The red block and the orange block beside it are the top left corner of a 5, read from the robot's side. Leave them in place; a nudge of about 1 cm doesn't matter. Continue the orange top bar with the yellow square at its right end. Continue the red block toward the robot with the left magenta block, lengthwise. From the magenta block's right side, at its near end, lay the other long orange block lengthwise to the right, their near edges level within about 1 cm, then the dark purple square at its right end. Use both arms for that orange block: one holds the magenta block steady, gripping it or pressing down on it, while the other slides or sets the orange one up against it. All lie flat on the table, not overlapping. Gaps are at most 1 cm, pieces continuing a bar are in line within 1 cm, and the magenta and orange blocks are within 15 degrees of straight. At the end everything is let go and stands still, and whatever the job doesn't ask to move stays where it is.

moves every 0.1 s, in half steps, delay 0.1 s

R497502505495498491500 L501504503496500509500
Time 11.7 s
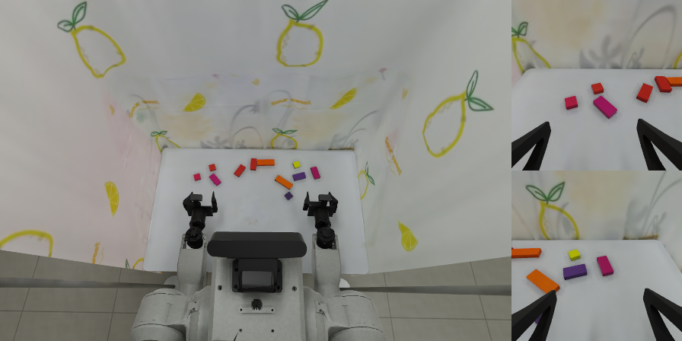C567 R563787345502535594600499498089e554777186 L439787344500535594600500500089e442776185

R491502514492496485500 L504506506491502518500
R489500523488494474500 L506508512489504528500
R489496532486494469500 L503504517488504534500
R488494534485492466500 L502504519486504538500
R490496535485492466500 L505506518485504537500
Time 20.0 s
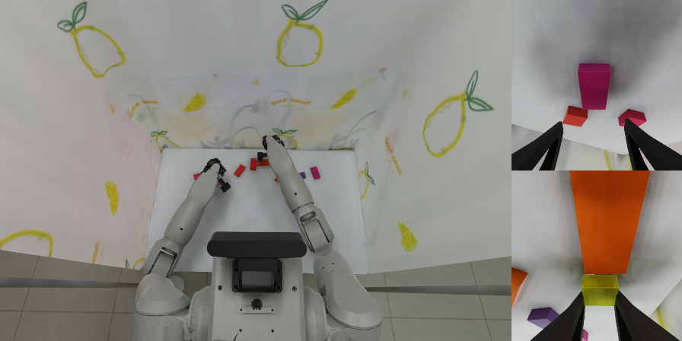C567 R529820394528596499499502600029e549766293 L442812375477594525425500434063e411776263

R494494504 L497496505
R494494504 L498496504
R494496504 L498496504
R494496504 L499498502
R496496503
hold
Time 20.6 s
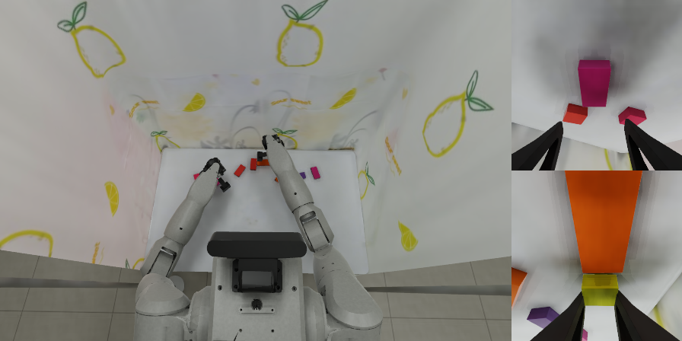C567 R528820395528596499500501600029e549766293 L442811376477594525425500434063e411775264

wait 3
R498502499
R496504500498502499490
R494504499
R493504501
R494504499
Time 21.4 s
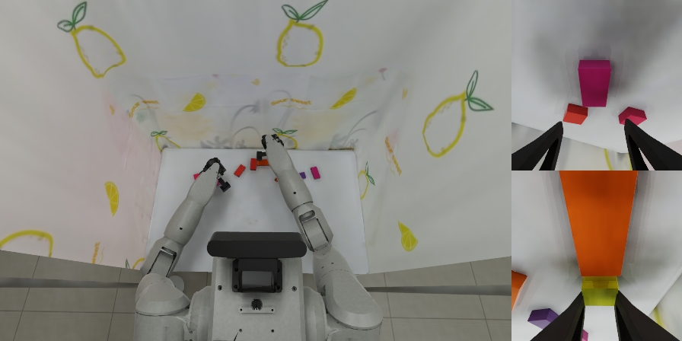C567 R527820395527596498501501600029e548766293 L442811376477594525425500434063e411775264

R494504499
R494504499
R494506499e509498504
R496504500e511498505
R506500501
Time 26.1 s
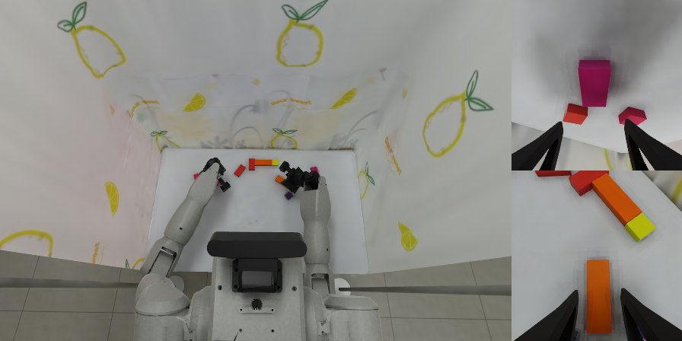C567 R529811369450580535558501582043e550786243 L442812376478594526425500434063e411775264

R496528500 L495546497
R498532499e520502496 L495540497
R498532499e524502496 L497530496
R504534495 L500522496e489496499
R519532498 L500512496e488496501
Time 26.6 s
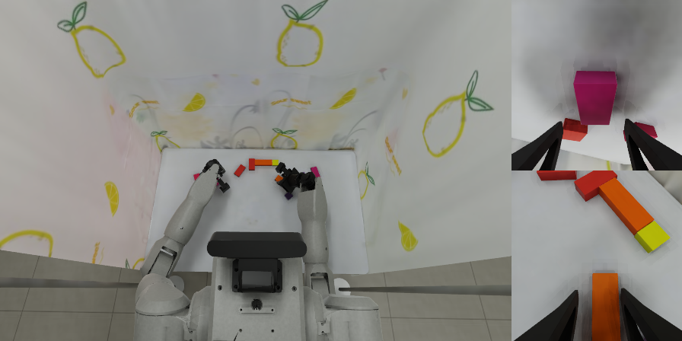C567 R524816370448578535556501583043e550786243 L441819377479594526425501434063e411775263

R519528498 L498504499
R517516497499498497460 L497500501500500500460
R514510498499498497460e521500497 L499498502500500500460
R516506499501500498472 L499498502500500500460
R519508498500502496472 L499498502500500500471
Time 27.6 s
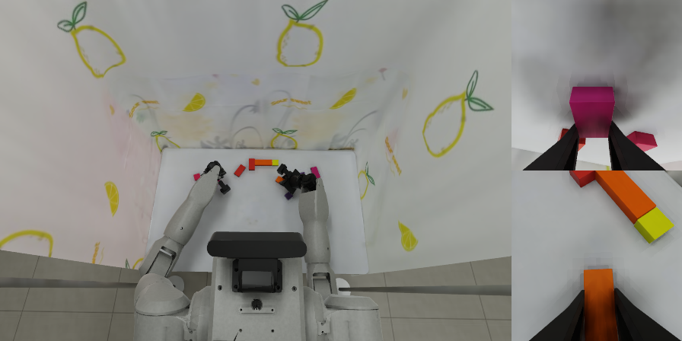C567 R527819370448578535556500583030e553786244 L442820376479594525424500435029e410775264

R484474506500476500490 L559462506503526499490
R478476514503472499490 L572466508503530499490
R482480516503478499490 L563478503500526500490
R484486515502478501490 L564486504500526500490
R478492509500472500490e531490541 L573486506503528499490e501490527
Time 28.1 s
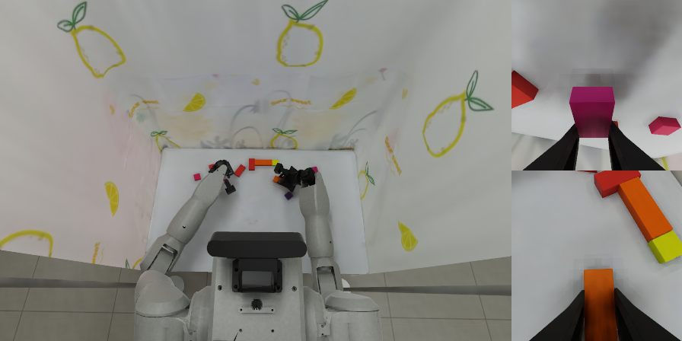C567 R523816370444579524539500592029e558785249 L454814377484594529412500452029e410774267

R479496508500474500490e532490540 L568486506503526499490e498488528
R482492514502476501490 L565486509501528498490
R482494516502476501490 L563488512502530501490
R481496513500478500490 L557492510502524501490
R476494509500480500490e520488536 L565498507500526500490e500482538
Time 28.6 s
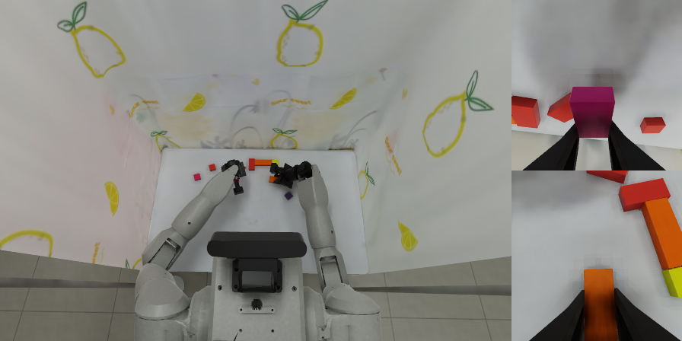C567 R517817371440579511518501598029e563783257 L470812378492594532403501475029e411772273

R480498508502484501490e525488532 L570504507500528500490e496476545
R490498511503486499490 L558500512502526501490
R495502511502490501490 L534498521504518502490
R489500508500492500490 L531506515502514501490
R485500504500494500490 L531514506500512500490e491476533
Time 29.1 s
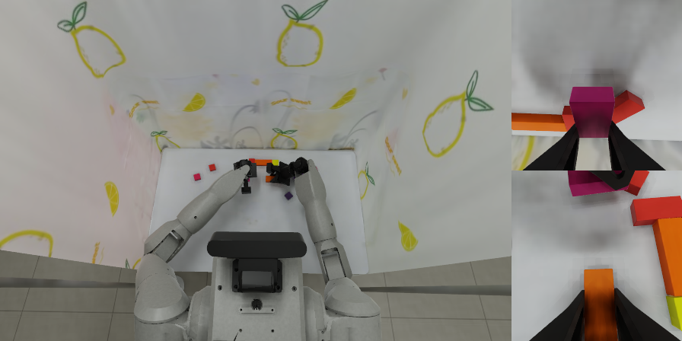C567 R514818372439579504506500600029e566780263 L484813380499594534400501495029e413768280

R485498504500494500490e515492514 L530512501500510500490e485474535
R489496504e520492514 L515498510500506500490
R497494505 L494494522
R506494507 L499506511502502501490
R502496505 L505516503e487482518
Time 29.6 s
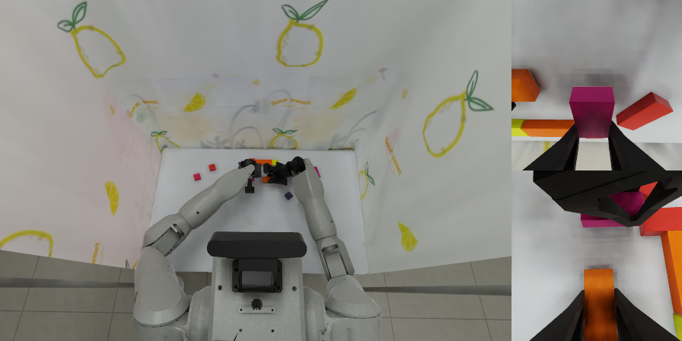C567 R510819371439579500502501600029e568779266 L490815381502594533400502501029e412765286

R500496504 L509520500500504500490e485478522
R500496504e517496506 L504512506
R499496502e520494505 L494496517
R504498502 L498496510
Le494492508
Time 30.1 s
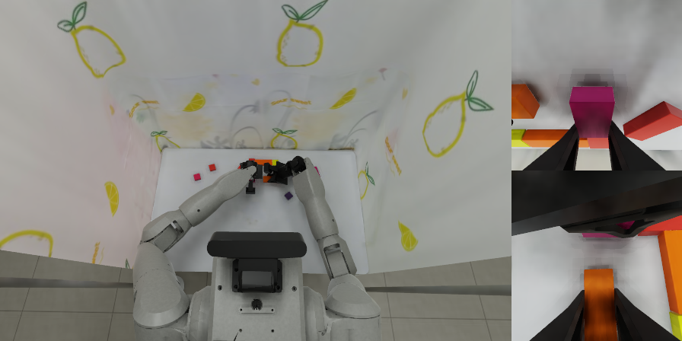C567 R511818372439579501502501600029e570779266 L491819381503594533400502504029e411762289

Le495492506
hold
hold
L502504496
L502504496
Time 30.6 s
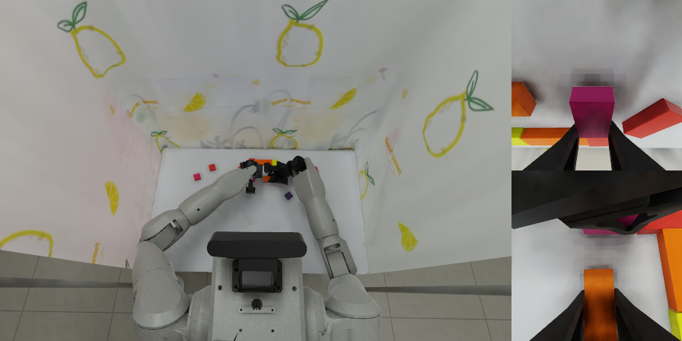C567 R511818372439579501503501600029e570779266 L491818381502594534400501504029e410762290

hold
hold
L499506502499498502490
L497512501501494503490
L499514502
L503512499
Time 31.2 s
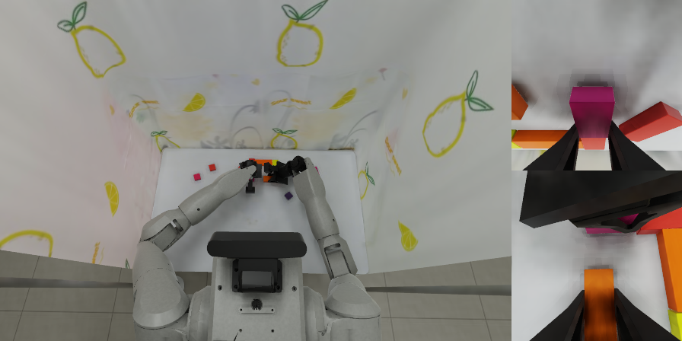C567 R511818372439579501503501600029e571779266 L490820382501594534400501501029e410761290

R500502500 L504510500e497490512
R500504500501498503490e513496504 L502510501e494488513
R499506502e515496505 L503506499
R505508503 L495502502
R507508503 L496502498
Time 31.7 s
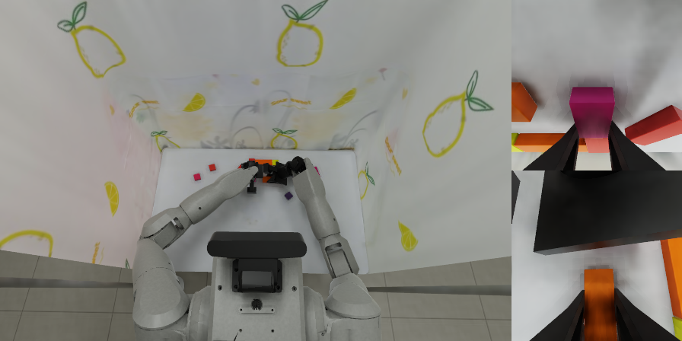C567 R510819372437578500502501600029e572778267 L492821383501594535400500501029e411760291

R504508502
R502508501
R504508502
R503508499499502497516
R503508499499502497516
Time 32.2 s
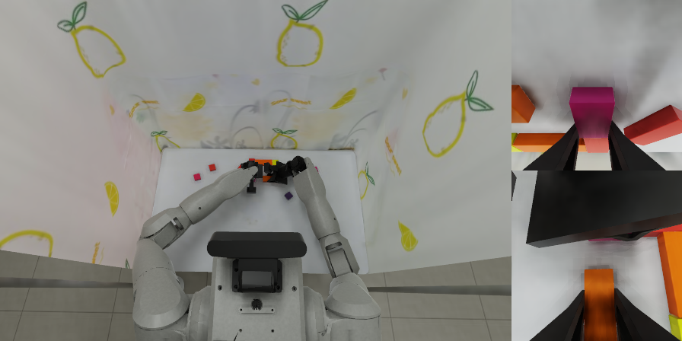C567 R510819373437578501502500600029e572778267 L491821383501594535400500501029e410760291

R503506499501500498515
R501504498
hold
hold
hold
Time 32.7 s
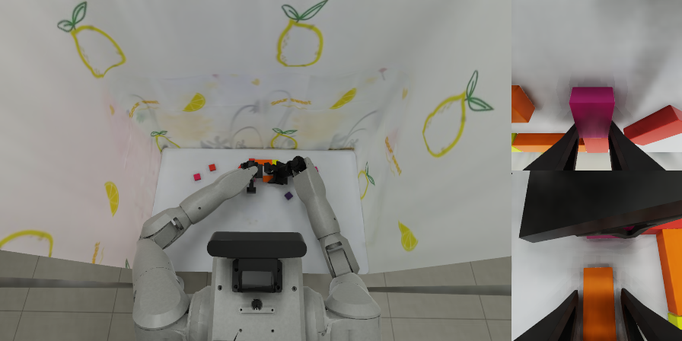C567 R511819373438578501502500600043e573778267 L491821383501594535400500501029e410760291

R529500500
R553498501
R562498501 Le496490509
R556504498 Le493490510
R538506494e535492497
R519504493e529492499
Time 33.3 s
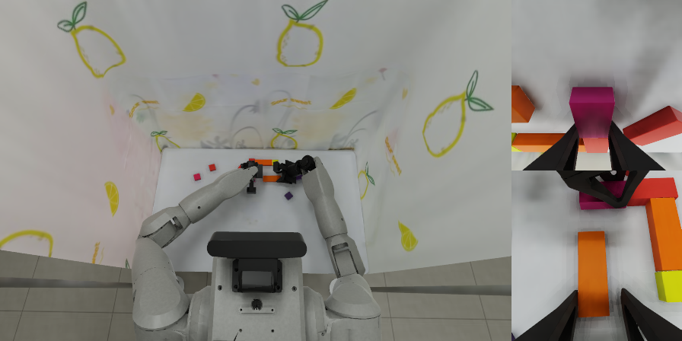C567 R521819374438579502503499600043e578777267 L491821382501594535400500500029e410759292

R511504496
R506500501
R501500498500500500460
R498500499499500502460
R500500500499500502471
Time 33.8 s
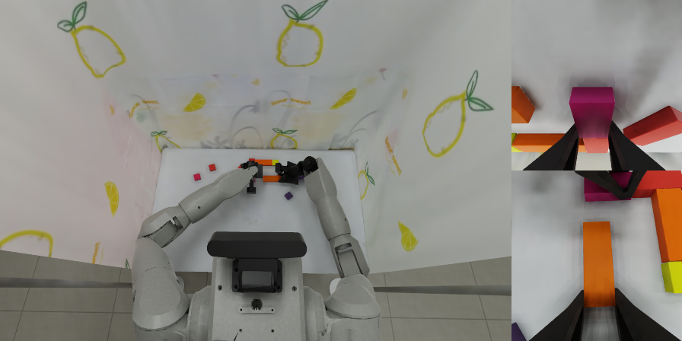C567 R523820373438579501502500600029e581776266 L491821382501594535400500501029e409759292

R500500500500500500472
R500500500500500500472
hold
R489498499
R483496499
R479496499
R476496500
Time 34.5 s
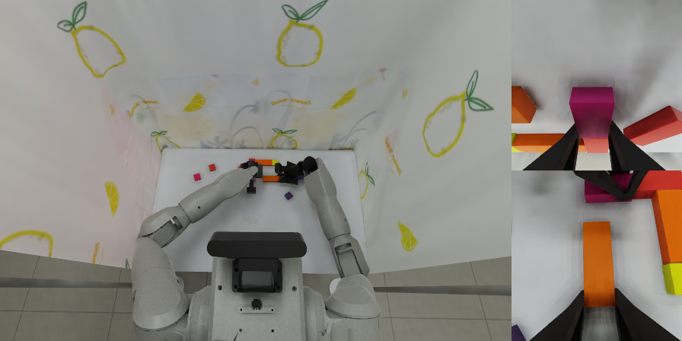C567 R523820373438579501503500600029e581776266 L491821382501594535400500501029e409759292

R475496501
R473496501
R469496501
R473494501 Le497492507
R479494501e499498506 Le497492507
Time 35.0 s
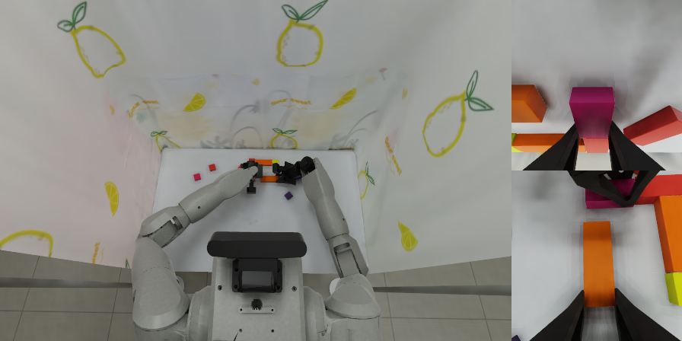C567 R520820372439579501503501600029e580777267 L491821382501594535400500501029e409759293

R484496501e502498505
R490496502
R498496504
R500496504
R499496502
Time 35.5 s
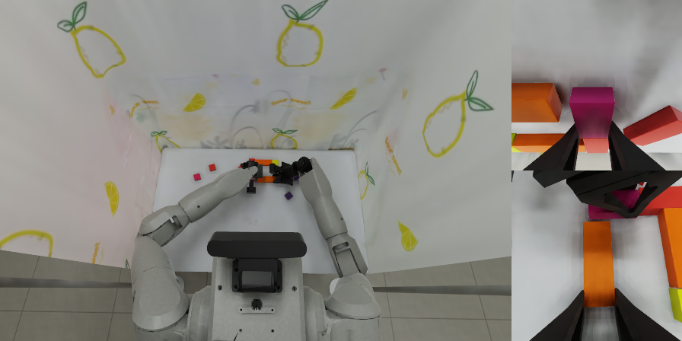C567 R517820372438578501502501600029e579777267 L491821382501594534400500501029e409758293

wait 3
R493502501
R488504501498502499490
R484504501
R484504501
R479504499
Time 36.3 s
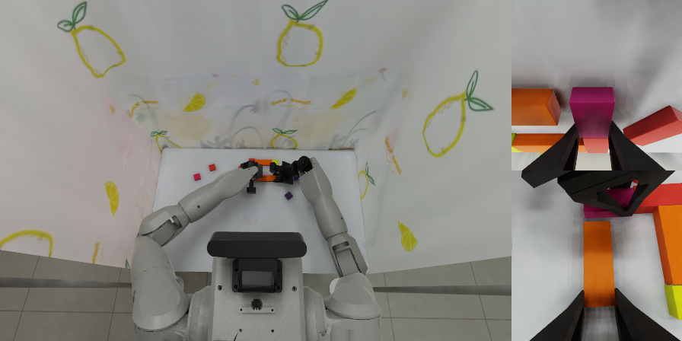C567 R517820373439579501504501600029e579776268 L491821382501594535400500501029e409758293

R474504499
R479502499
R483502499
R488502497500500500516
R490502498500500500516
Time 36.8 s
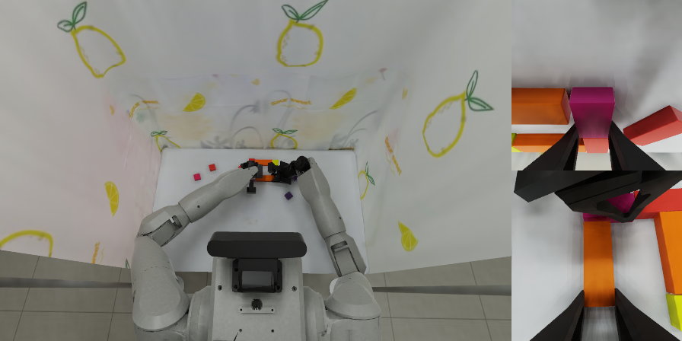C567 R515820373439579501504501600029e578777268 L491821382501594535400500501029e409758293

R490504498500500500515
R488502497
R490502498
R495502497
hold
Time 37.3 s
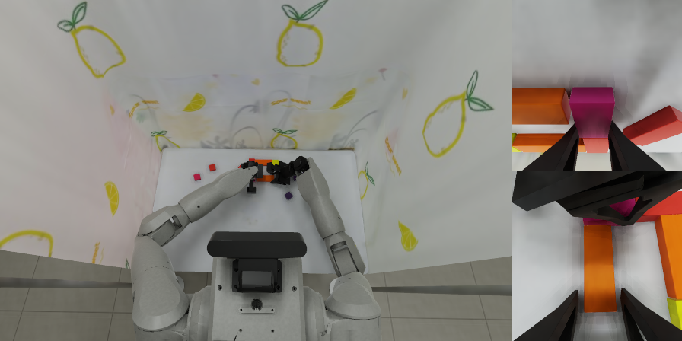C567 R514820373439579502504501600043e578777268 L491821382501594535400500501029e409758293

R512476497500504500500
R523450493500508500500
R540440481502522501500
R557450469501534498500
R561478456497540496505
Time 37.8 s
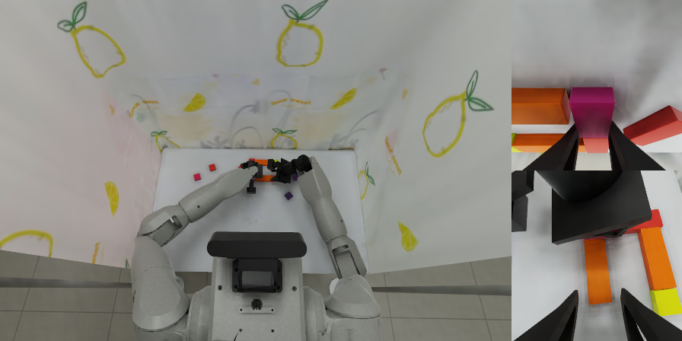C567 R516809373438578510515499599043e579778264 L491821382501594535400500501029e409758293

R550496451496538498505
R539504450498538499506
R534504452498540499500
R532506456498540499506
R520508454497538501505
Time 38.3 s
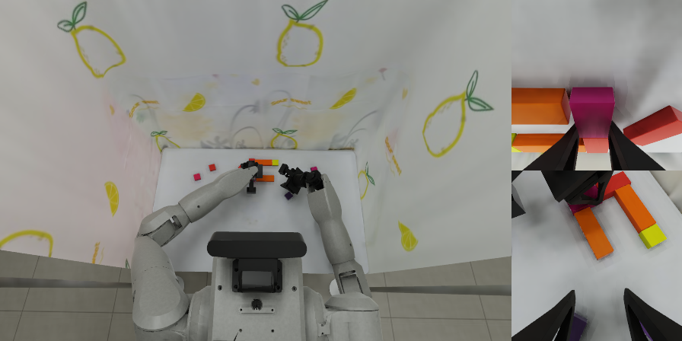C567 R529806364447579531549499587050e580782243 L491821382501594535400500501029e409758293

R514512456498536504500
R511514459498532504500e428516424
R509512467497526501500e425512440
R502510477499520502500
R500508482498514504500
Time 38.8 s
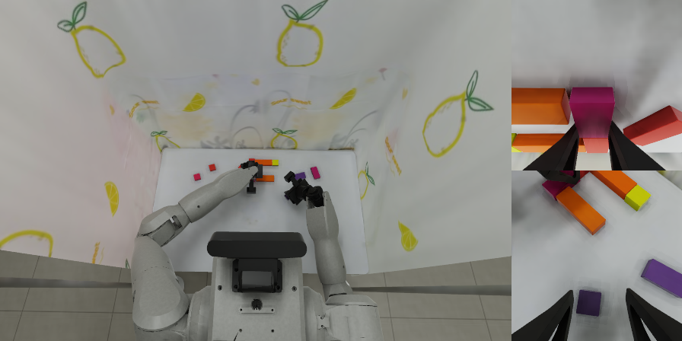C567 R534809356458580543571499570053e568785226 L491821382501594535400500501029e409758293

R505508485499512502500
R510508487500512500500e437502474
R508510488500512500500e426502474
R497512483498514504500
R489508486499508506500
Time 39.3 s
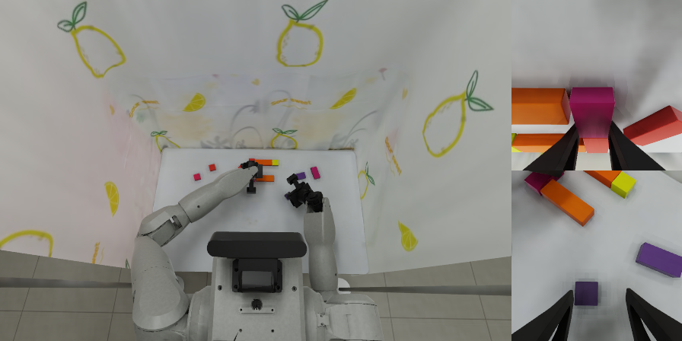C567 R537810354464580548579498561053e556786221 L491821382501594535400500501029e409758293

R497502492
R504502497e486500498
Re489500499
hold
hold
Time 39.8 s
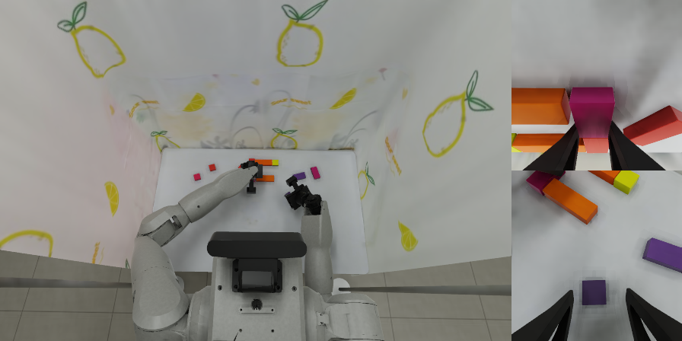C567 R536811352464579549581500559053e551786218 L491821382501594535400500501029e409758293

hold
hold
R496520498
R494540495501496498500
R493550492
R494546493
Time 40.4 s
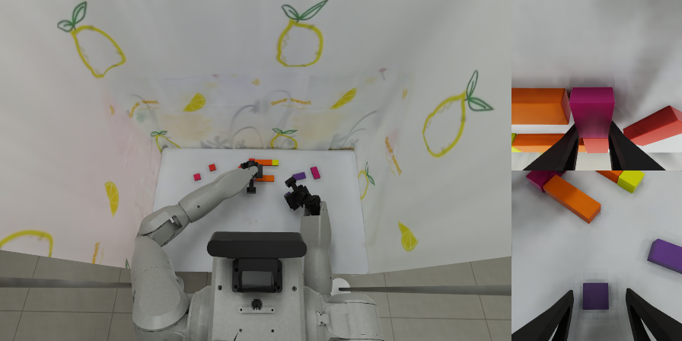C567 R535815352464579549580499561053e550786218 L491821382501594535400500501029e409758293

R496530498
R496518498
R500508500
hold
hold
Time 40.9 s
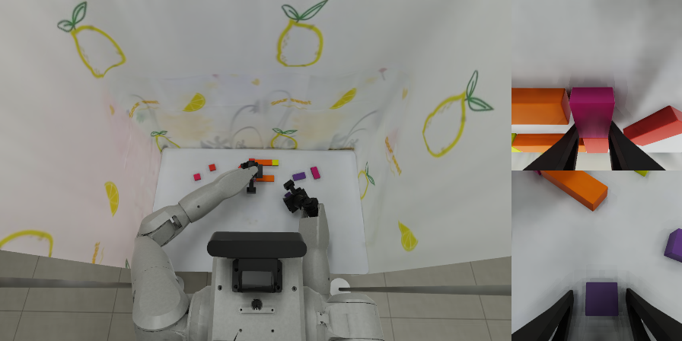C567 R534820351463579549579499561053e549786217 L491821382501594535400500501029e409758293

hold
R502502501499500502460
R500502500499500502460
R500500500500500500461e490500502
R502500501499500497472
R500500500498500499472
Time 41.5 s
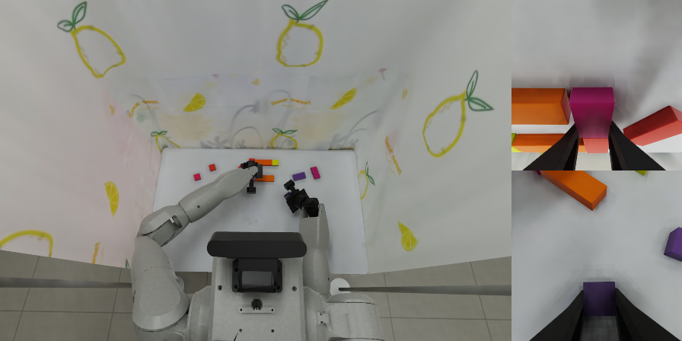C567 R534821351463579549579500561029e548786217 L491821382501594535400500501029e409758293

R498500499500500500472
R497490505500492500490
R496476513500482500490
R496474527500470500490
R508476544504464495490
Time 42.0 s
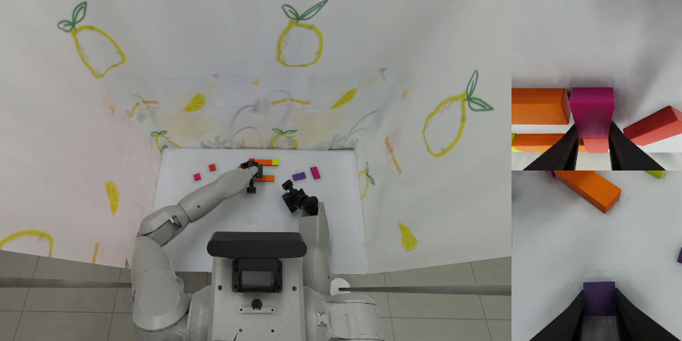C567 R531819351457579544574503567029e551786220 L491821382501594535400500501029e409758293

R511482547503462495490
R510488545503460495490e557496580
R502492543502460496490e550492581
R501494545502462496490
R500496542502460496490
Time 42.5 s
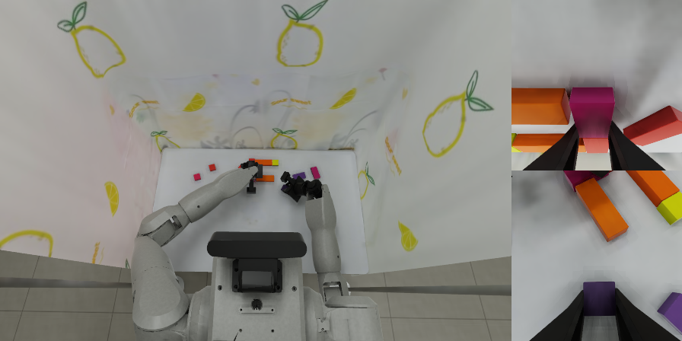C567 R529817360445579527547502588029e564786237 L491821382501594535400500501029e409758293

R505498545504460497490
R505498545504462497490
R502498538502468496490
R503498530502478496490
R504500524501482498490e536480546
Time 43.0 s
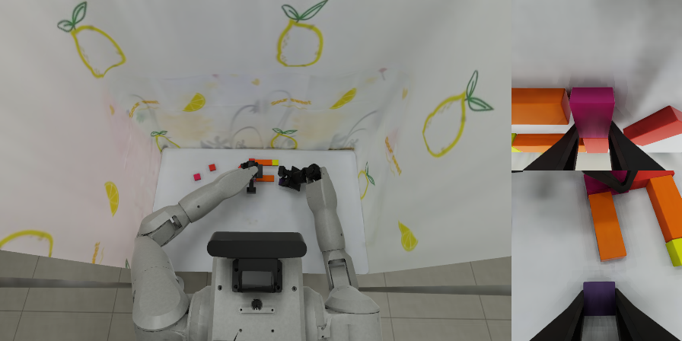C567 R526817368439579509517501599029e571782255 L491821382501594535400500501029e409758293

R505502518501484498490e538480540
R514506518500486496490
R518500518502492496490
R508498515502492496490
R498504508501492498490e522488519
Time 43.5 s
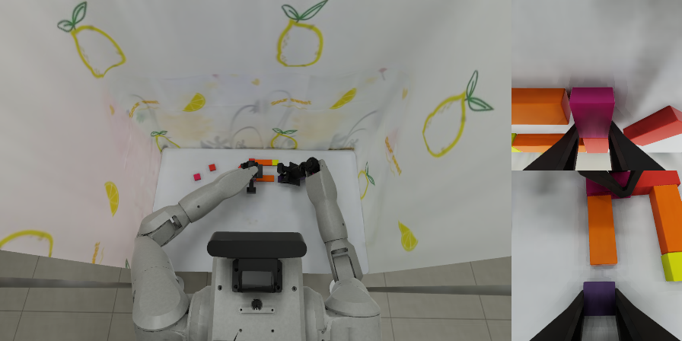C567 R525818372438578502505501600029e575779263 L491821382501594535400500501029e409758293

R497508507501492498490e525486523
R511504510
R519498511
R516498508
R513498504
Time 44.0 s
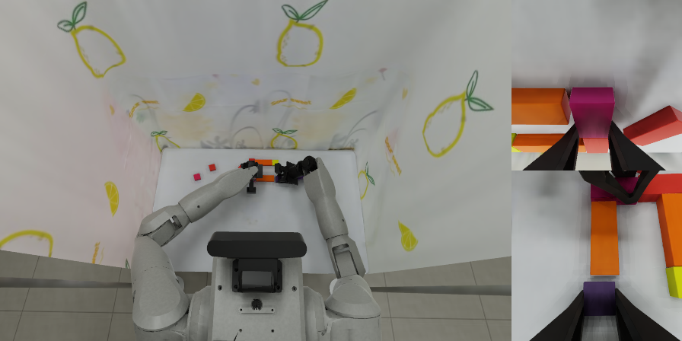C567 R523819372438578499500502600029e578777266 L491821382501594535400500501029e409758293

R512500503
R512500503
R509498504
R505498503
R504498502
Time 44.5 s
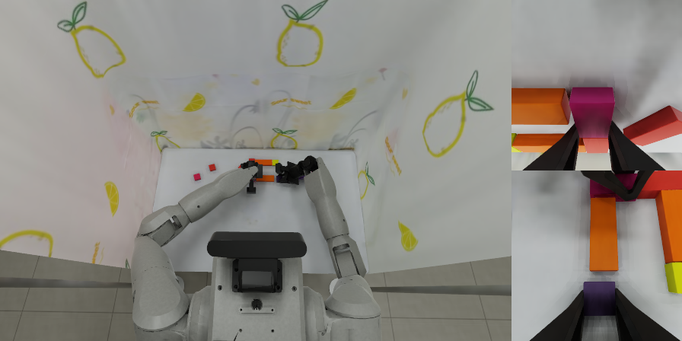C567 R524819372438579499500501600029e578777266 L491821382501594535400500501029e409758293

hold
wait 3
R493502501
R488502503
R481504502
R479502503
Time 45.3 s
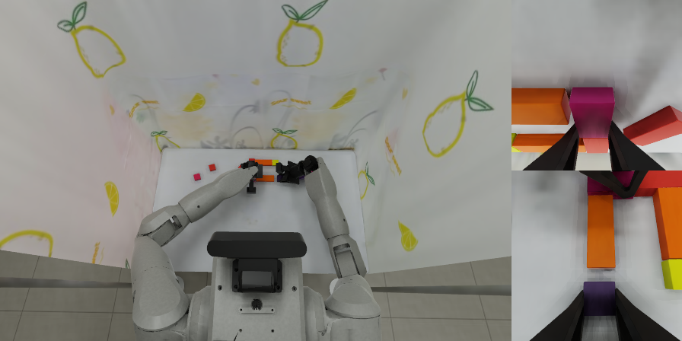C567 R525819373439579500501501600029e578777266 L491821382501594535400500501029e409758293

R476504500e504496506
R471502500e504496506
R479500499
hold
R502500501499502502516 L499500502500500500516
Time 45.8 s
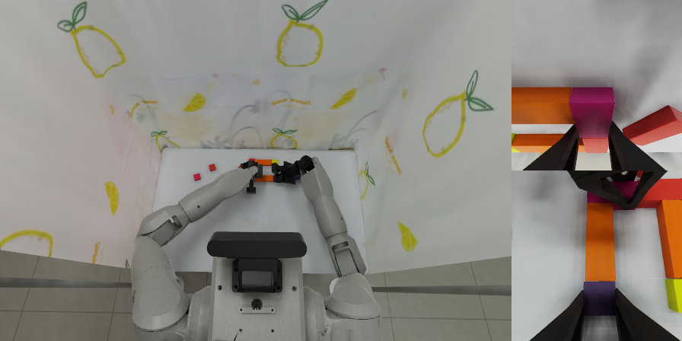C567 R520820373439579500500500600029e578777268 L491821382500594535400500501029e409758293

R500500500499502502516 L500500500498500499516
R499500497499500502515 L500500500500500500515
R497502496
hold
hold
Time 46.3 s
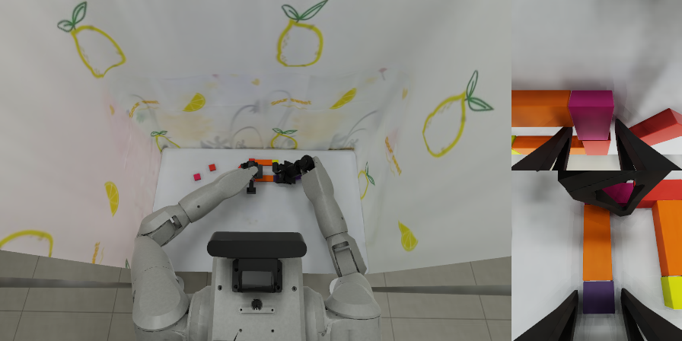C567 R520820373438579500501500600044e578777268 L491821382500594534400500501044e409758293

hold
R504478500 L501478503
R511456501 L502456501
R514452509500506500500 L489460523498500499460
R515464516501510498500 L478476542499502497460
R510476516501508498500e521490508 L466486553502498501471
R505480513501506498500e523490509 L469488543502498501492
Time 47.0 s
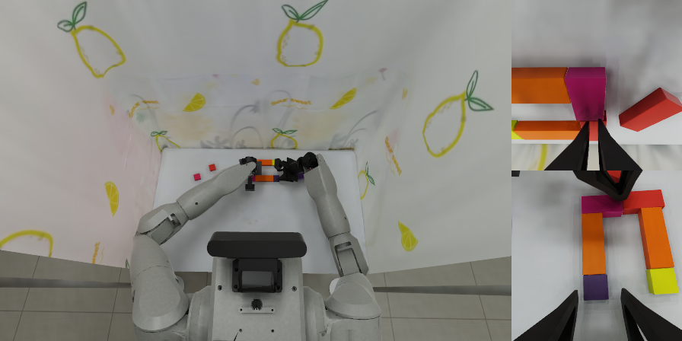C567 R522812375438578502505501600044e580776268 L489817385501594533400501501004e408756295

R507482512503506499500 L479492530e490476522
R506486510 L488492521e491476520
R503488508500504500500 L487492523
R505490509 L490494522
R505488509500504500500 L490500517
